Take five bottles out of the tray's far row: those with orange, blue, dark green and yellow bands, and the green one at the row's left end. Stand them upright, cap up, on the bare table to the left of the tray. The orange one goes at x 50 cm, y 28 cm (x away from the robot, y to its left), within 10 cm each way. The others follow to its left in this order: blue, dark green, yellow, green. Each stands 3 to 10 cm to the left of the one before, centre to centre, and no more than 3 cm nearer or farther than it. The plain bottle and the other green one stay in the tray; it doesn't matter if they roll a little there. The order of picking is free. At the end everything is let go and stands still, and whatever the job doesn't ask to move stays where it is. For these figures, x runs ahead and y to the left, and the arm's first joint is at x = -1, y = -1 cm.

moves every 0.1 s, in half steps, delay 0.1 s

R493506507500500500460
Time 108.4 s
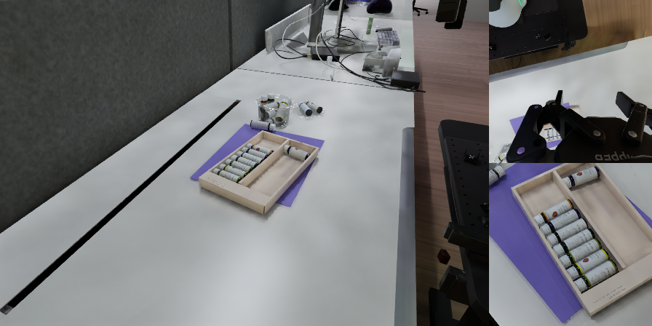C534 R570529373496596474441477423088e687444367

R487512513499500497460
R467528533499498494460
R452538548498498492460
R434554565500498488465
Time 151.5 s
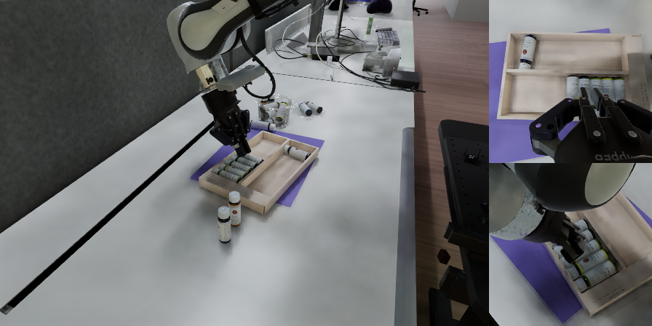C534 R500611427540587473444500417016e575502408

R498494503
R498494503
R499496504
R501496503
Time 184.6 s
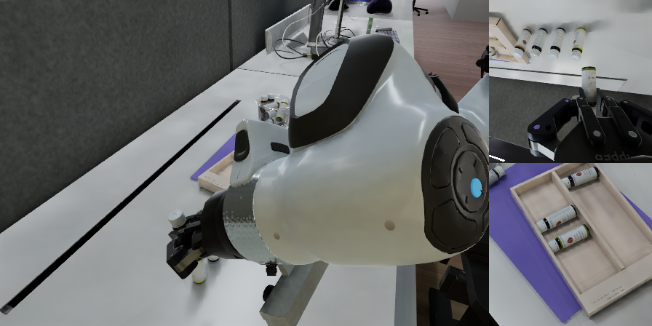C534 R477590334438558553443513419023e600475331

R477588492502498542490
R482572505500498529490
R485556505500498519490
R490530505499498509490
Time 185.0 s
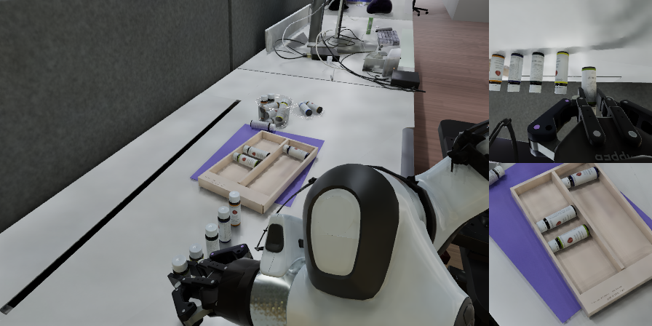C534 R475606334427543553442501419023e600492320

R492518502
R496506499
R497500498
R497498498
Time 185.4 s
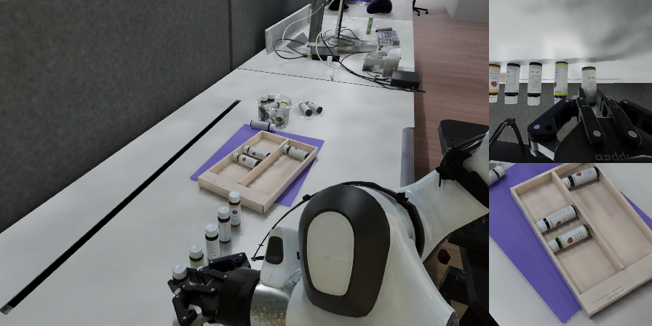C534 R474609334426542552443500418023e600497319

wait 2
R498506499
R498516499
R497518501
R498512499
R498502499500502500514
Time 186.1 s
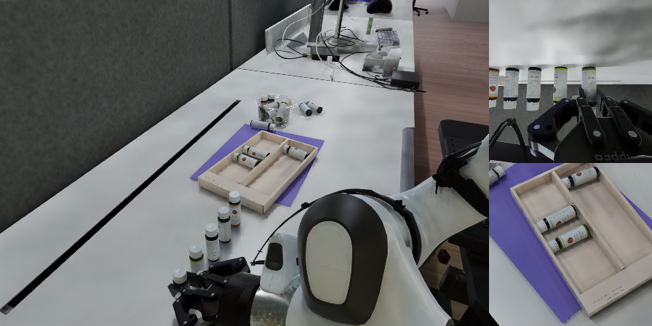C534 R474611334425542552443500418023e600498319

R500500500500502500513
R500500500500500500513
R499502502500500500506
hold
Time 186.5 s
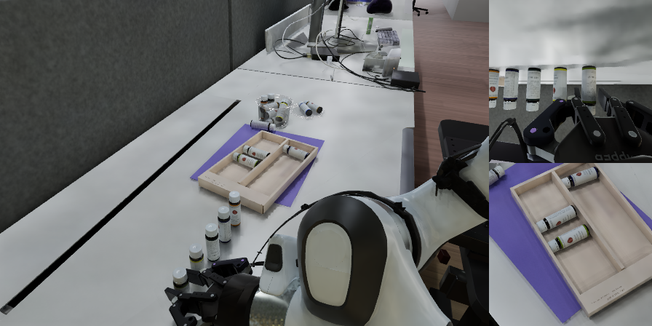C534 R474612334426542552443500418036e600498318

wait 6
R505492496
R510484492
R525462483
R539444477
R551426481
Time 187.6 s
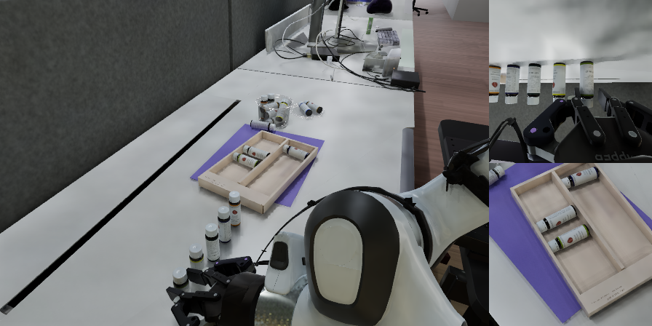C534 R477606331426542552443500418036e603492318

R555420488
R549434508
R539450521
R524474525
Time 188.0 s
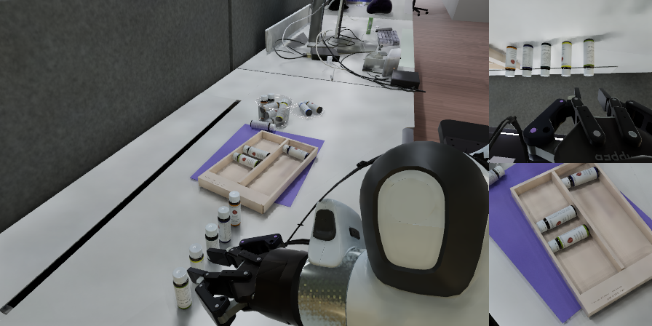C534 R486592331426541553442500418036e611480318

R515486517
R508494505
R505498503e512500493
hold
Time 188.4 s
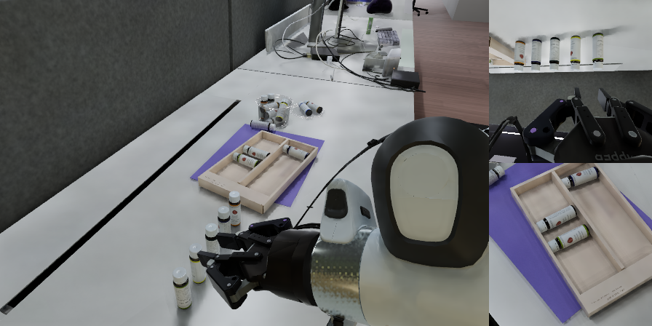C534 R488590333426541552443500418036e613477319

hold
hold
hold
hold
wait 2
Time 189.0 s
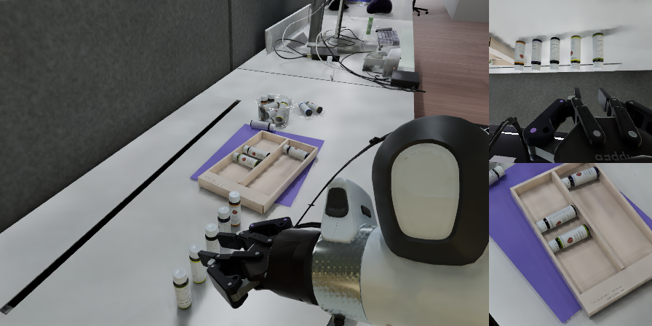C534 R488590333426542552443500418036e613477318

hold
hold
hold
hold
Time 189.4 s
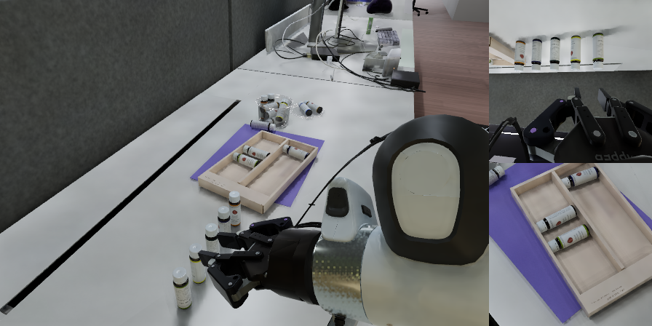C534 R488590333426542552443500418036e613477318

hold
hold
hold
hold
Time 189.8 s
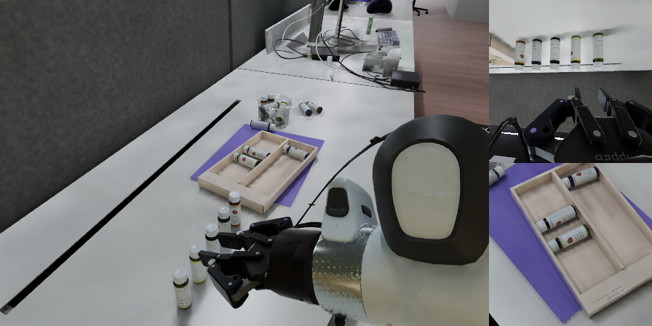C534 R488590333426542552443500418036e613477318

hold
hold
hold
hold
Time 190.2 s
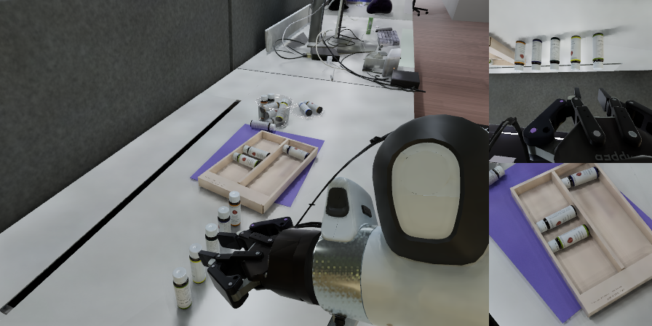C534 R488590333426542552443500418036e613477318

done
